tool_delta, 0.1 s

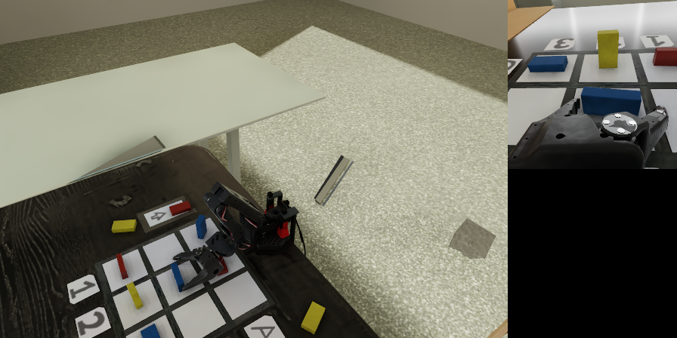R -159 684 422, -73 36 -58, -60 7 80, 76. Camera 703, 0 64 77, 100 0 0

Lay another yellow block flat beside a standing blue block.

R509499497501497499501
